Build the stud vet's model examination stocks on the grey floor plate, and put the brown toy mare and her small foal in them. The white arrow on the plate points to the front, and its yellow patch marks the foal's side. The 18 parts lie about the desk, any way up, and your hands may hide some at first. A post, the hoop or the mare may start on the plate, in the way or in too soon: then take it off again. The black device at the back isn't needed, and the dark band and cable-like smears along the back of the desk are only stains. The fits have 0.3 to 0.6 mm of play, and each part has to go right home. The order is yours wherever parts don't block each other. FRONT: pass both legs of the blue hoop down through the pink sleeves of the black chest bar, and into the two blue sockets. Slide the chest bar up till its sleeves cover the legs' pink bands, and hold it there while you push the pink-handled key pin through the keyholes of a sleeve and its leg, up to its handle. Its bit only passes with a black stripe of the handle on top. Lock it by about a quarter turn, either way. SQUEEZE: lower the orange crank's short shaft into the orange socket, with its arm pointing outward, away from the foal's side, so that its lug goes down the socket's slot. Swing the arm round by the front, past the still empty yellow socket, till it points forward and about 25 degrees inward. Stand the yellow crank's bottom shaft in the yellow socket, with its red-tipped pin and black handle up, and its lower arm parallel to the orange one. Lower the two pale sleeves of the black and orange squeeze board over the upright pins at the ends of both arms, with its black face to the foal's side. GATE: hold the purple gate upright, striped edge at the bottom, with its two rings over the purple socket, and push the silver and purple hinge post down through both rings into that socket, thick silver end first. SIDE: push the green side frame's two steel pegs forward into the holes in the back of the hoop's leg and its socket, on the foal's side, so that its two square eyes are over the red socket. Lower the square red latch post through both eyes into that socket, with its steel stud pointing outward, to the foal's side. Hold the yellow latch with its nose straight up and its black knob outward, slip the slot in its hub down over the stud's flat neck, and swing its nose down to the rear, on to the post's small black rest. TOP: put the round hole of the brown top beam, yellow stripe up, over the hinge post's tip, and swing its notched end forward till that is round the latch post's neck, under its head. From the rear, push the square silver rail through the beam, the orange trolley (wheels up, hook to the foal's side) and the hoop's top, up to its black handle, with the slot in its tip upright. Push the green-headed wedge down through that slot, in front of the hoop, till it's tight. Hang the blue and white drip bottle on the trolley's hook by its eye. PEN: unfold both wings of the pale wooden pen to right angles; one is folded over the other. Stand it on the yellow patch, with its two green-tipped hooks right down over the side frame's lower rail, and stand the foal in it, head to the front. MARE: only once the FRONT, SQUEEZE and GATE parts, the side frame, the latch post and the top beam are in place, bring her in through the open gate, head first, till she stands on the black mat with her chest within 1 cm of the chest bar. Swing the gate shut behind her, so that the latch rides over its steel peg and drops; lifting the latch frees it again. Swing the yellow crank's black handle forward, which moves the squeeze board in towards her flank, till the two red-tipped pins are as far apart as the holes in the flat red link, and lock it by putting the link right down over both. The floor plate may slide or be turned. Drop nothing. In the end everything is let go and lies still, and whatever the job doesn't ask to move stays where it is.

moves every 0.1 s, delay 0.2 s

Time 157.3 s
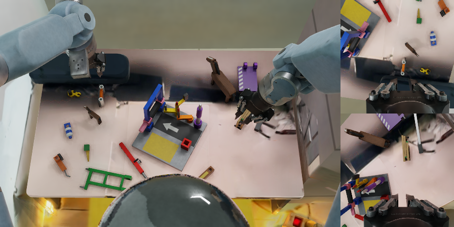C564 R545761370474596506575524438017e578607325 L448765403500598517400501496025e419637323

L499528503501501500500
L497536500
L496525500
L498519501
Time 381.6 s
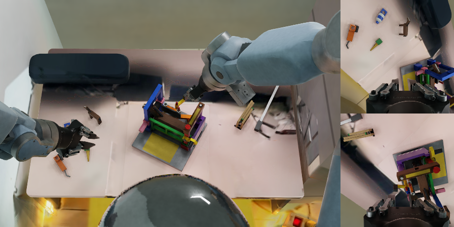C564 R515762392476594525428500431029e574621334 L453764357541586529551452571020e415611310

R501518505499503500500
R501514505499503500500e502516505
R501511505e503514504
R502510503500502499500
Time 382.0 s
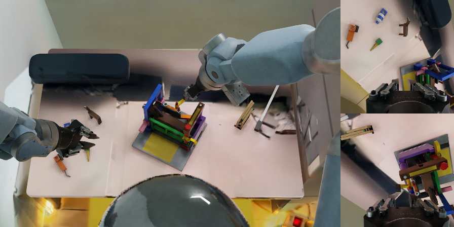C564 R514768395477594526425500434029e572626336 L453764357541586529551452571020e415611310

R504509502
R502508501500501500500
R502507501500502500500
R502507501
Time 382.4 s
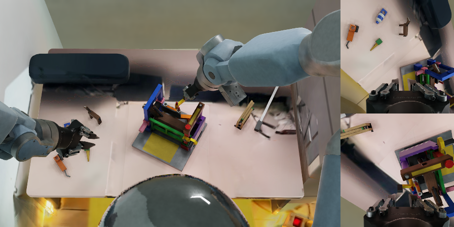C564 R514771396477594527424500436029e572630338 L453764357541586529551452571020e415611310

R502506501
R502504500e504507501
R502503499e505505500
R504502498
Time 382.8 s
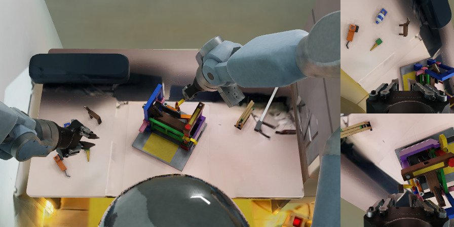C564 R513773397477594527423500436029e572631338 L453764357541586529551452571020e415611310

R505502498
R504502498
R504502498
R504502498
R504502498
R504502498
R504502498
R503501499
R502501499
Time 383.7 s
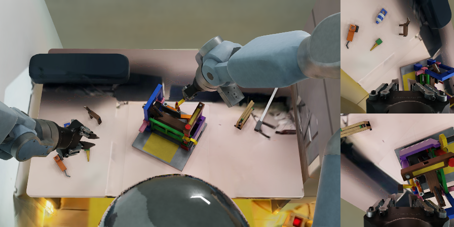C564 R514773397478594527423500436029e573632338 L453764357541586529551452571020e415611310

hold
hold
R499509503499499500500
R497516505499498500500
R496515505500498499500
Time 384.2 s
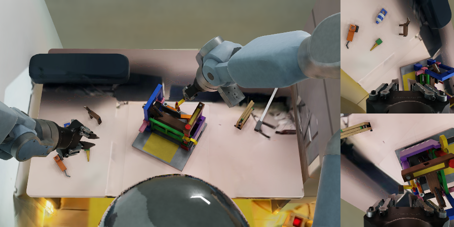C564 R514775398478594526424500436029e572634339 L453764357541586529551452571020e415611310

R497511505
R496509505e501513502
R497509504e503513502
R496507503
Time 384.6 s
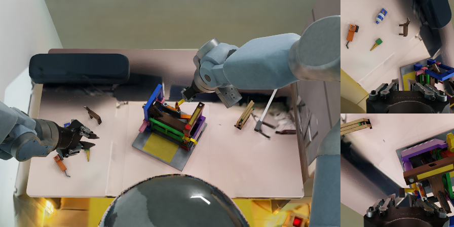C564 R513780399478594526425501434029e571638340 L453764357541586529551452571020e415611310

R498503503
R496502502
R495503503
R495505502
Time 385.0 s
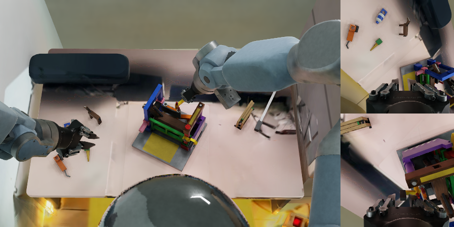C564 R513782400479594526424501435029e571641341 L453764357541586529551452571020e415611310

R496504502e504509500
R495502502e506508500
R497500502500500501471
R498499502500500501471
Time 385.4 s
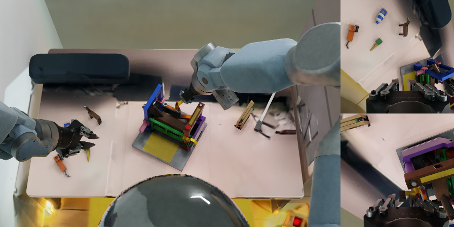C564 R512784400478594526425500434029e571643341 L453764357541586529551452571020e415611310

R499499501500500501481
R499499501500500501487
R499499501500500500487
R498499501500500500487
